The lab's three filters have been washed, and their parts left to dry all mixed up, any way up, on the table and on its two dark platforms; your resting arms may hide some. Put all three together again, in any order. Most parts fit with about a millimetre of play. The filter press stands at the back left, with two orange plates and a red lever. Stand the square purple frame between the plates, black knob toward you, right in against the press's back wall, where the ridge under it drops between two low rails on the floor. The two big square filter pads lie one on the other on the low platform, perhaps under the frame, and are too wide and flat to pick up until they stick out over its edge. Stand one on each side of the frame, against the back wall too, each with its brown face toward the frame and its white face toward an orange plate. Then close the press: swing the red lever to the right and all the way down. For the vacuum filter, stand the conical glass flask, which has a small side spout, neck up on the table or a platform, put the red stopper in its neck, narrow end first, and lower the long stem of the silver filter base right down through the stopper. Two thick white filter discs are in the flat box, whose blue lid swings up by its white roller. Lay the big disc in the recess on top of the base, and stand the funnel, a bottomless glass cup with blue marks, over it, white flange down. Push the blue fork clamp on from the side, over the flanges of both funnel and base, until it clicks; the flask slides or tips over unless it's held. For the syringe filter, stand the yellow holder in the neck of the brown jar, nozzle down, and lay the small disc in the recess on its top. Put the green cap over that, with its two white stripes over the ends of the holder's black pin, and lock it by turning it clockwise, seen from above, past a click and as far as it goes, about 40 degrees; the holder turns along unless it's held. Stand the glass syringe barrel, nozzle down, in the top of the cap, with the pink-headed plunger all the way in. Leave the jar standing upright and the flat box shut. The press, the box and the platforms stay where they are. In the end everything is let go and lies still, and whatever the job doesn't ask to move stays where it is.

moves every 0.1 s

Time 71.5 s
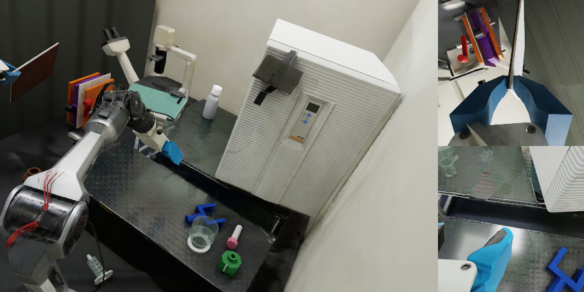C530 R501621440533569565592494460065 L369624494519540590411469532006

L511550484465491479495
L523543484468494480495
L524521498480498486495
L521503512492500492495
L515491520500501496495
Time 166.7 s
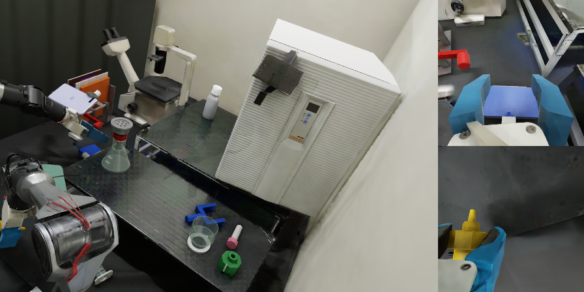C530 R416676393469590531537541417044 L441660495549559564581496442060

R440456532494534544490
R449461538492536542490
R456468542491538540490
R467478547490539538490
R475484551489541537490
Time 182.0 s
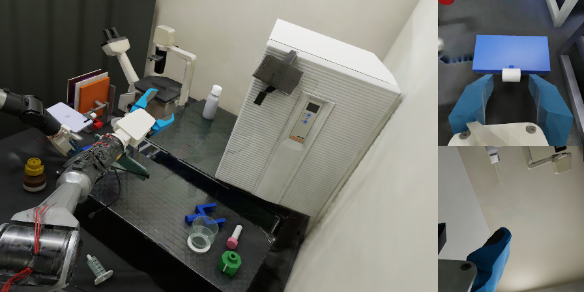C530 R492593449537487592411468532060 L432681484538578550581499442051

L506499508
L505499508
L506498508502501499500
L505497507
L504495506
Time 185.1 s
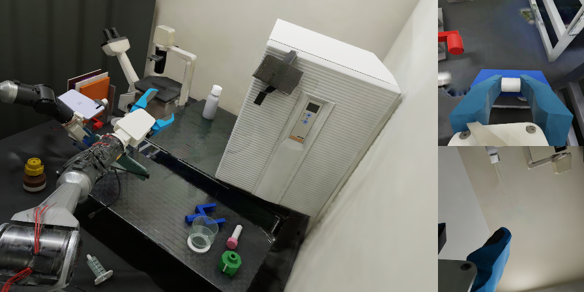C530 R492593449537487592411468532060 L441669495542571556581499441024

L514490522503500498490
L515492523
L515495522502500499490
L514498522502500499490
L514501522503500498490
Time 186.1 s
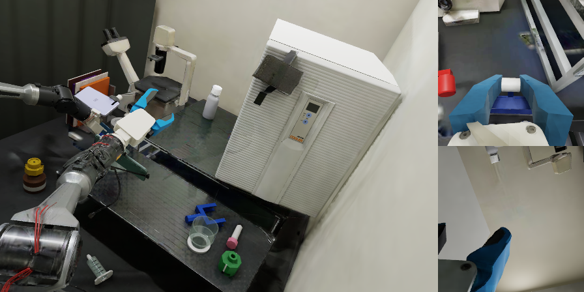C530 R492593449537487592411468532060 L451668509545566560581499441024

L505505510
L504505508501500499490
L503505508
L504505509
L503505508
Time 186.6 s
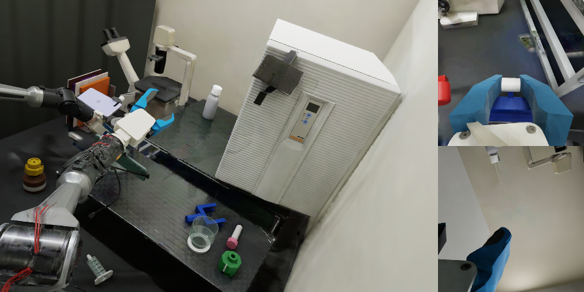C530 R492593449537487592411468532060 L453670512546565561581499441024

L503506508501500499490
L503506508
L502505507
L501504505
L500503504
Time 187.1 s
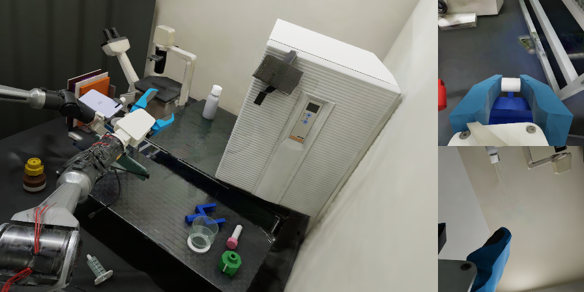C530 R492593449537487592411468532060 L454671513546564561580499440024

L499502504
L499502503
L499502503
L499502503
L499501502
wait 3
L500500500500499500520
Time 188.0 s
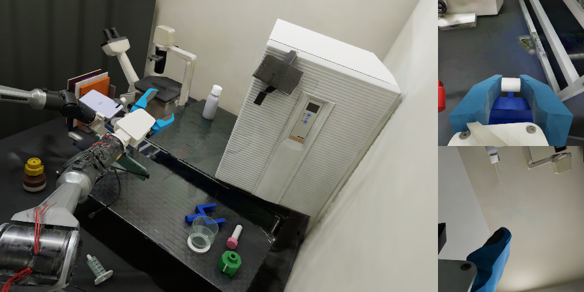C530 R492593449537487592411468532060 L455671514546564561580499440026

L500501500500499500520
L499500500500499500515
L499498501
hold
hold
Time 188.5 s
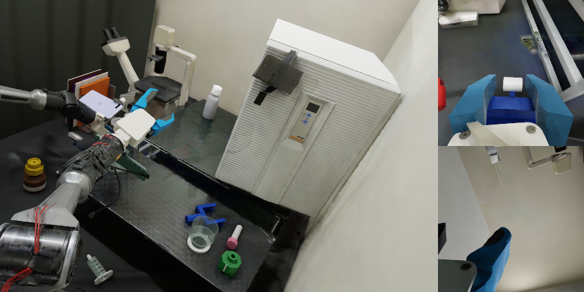C530 R492593449537487592411468532060 L454672514546564561581498442042

hold
R501502494 L498491496
R503503488 L496483493
R504504481 L493474481500503498500
R506501476 L492466469500506496500
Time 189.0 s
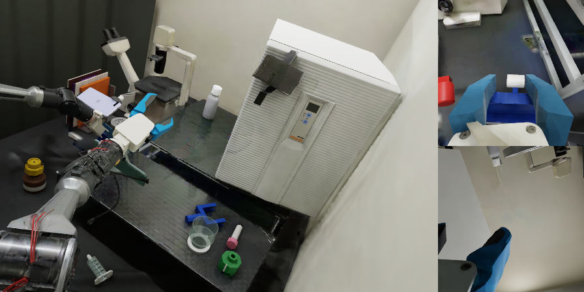C530 R493596445537488592410470532060 L451669512545565561581499441042

R506501477 L490479452502510491510
R505501479 L488494440504513488510
R504500486 L484514440507513489509
R503498492 L480525445510512491500
R502496495 L484527463510507493500
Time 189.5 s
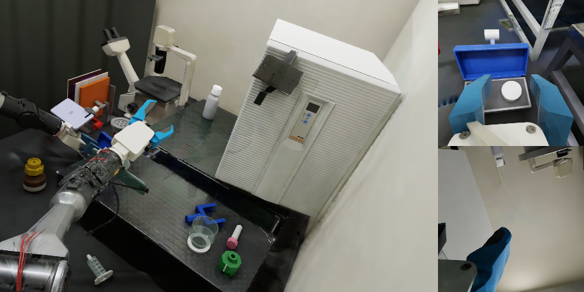C530 R494598440537488592410470532060 L443674487561558554569494428056

R502495496 L491513484510503496500
R502495496 L490512497511498497500
R502496497 L502507506508497496500
R502497498 L511507511506499497500
R502498498 L511504510503499498500
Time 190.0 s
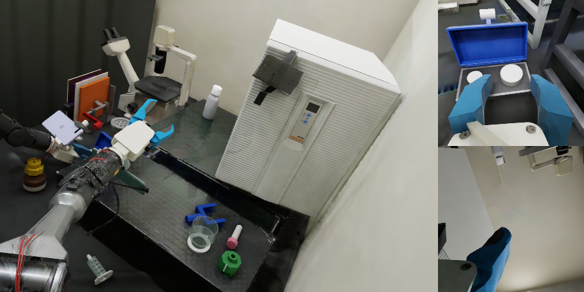C530 R494597439537487592410469532060 L441682486562552558569499427056

R501498499 L508499506
L505493504502500498500
L505492503502500498500
L505492503
L504493503
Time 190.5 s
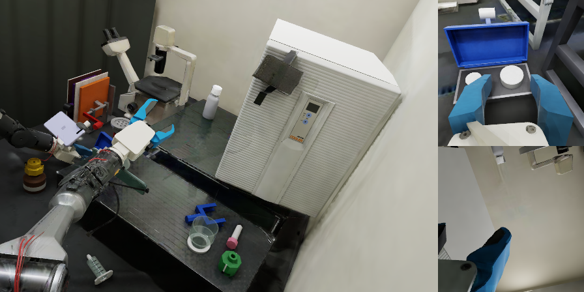C530 R494596439537487592410469532060 L442682487562552559569499428056

L503495502
L502497501
L502498500
hold
hold
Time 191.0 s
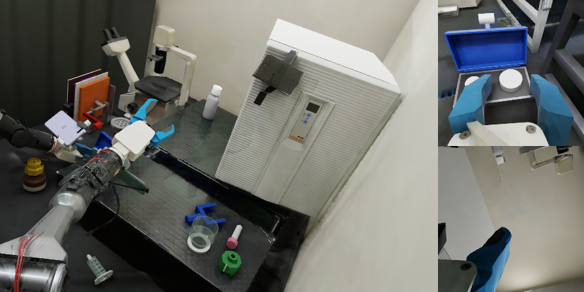C530 R494596439537487592410469532060 L443681487563550559569499427056

hold
hold
L505504505
L510507510
L512508512
L511507511
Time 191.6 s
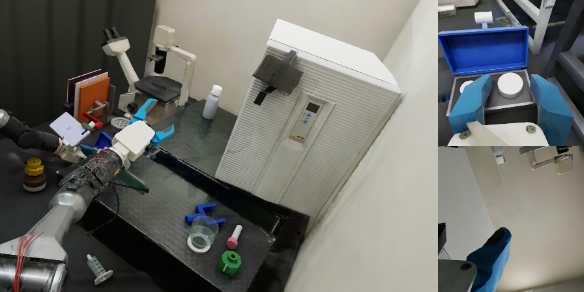C530 R494596439537487592410469532060 L446684490563551559569499427056

L508505508
L505504507
L503502504
L501501502
hold
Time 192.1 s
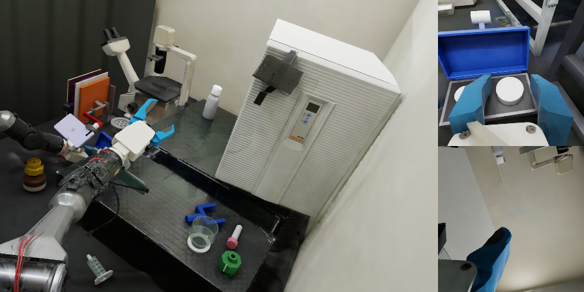C530 R494596439537487592410469532060 L448685492563551559569499428056

hold
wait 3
L499500501500500500460
L499500501500500500460
L499500501500500500460
L499500501500500500466
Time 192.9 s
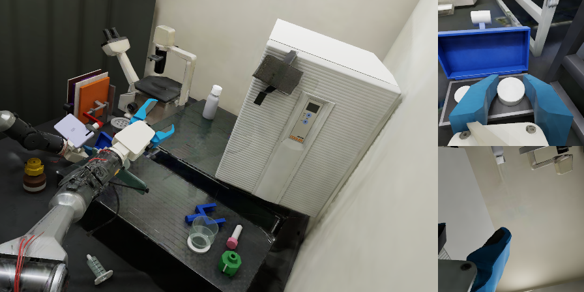C530 R494596439537487592410469532060 L448685492563550559569499428034

L499500501500500500466
L499500500500500500466
R506503495500502503500 L499490500
R512507491501503506500 L499481500
R523513483502506511500 L503462498500501499490
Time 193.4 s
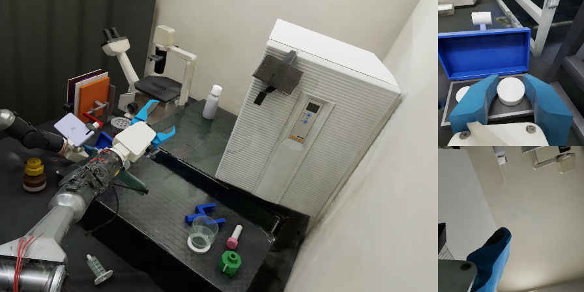C530 R496597438539488591412465533060 L448683492563551559569499427034

R532519476502509515500 L506443497501502498490
R534522474502510516500 L508428493501503496490
R533521474502511516500 L509421489501505495490
R528518477502510513500 L507421483501506496490
R524515479502509511500 L505422479501506497490
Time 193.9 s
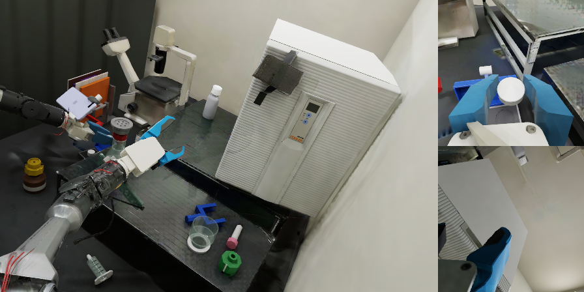C530 R506604430551495586426447541060 L451655491568546557565496424034

R517510485501506506500 L501423476501505499490
R511506490500504502500 L498424473501505500490
R507504494 L498426469501506501490
R505504496 L499428465501507501490
R504504496 L506434457500510503490
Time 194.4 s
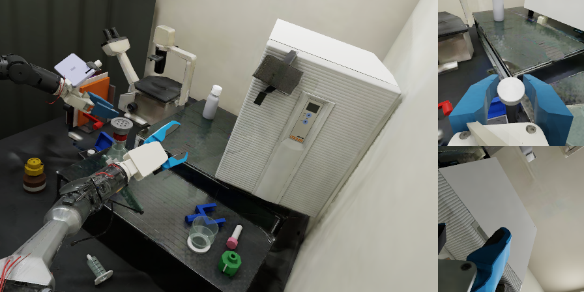C530 R509605428554496584429444543060 L453623481573544552559498419034

R503504496 L512438451500512504490
R503503497 L521449443500515506490
R502501498 L528461439499517507490
R502499498 L533481441498517507490
L535494444497515506490
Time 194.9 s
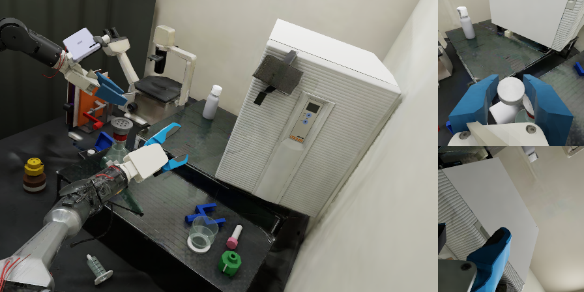C530 R510606427555496584429444544060 L463602461580547538543500410034

L527510459497511504490
L519519472497507503490
L510523486498503502490
L506522492
L503513493
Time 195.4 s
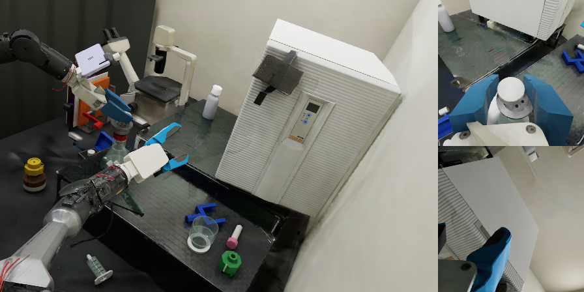C530 R510606427555496584429444544060 L470611454580552531536500407034

L500501494
L499492493
L498493493
L499494494
L499494494
